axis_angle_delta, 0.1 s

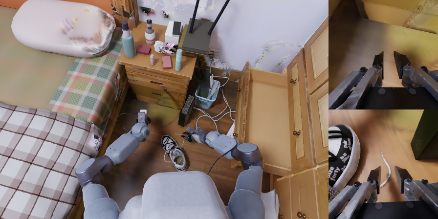R 555 -136 35, 40 54 -74, 79 -61 -1, 27. L 659 133 150, 67 -3 -74, -4 -100 0, 19. Camera 27 38 1448, 47 -3 -88, -5 -100 1

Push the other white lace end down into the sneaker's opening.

right position: 0.3 0.1 -0.7; rotation: -0.34 -0.01 0.94 1.6; gripper: 2.7
left position: 0.0 0.0 0.0; gripper: 2.0
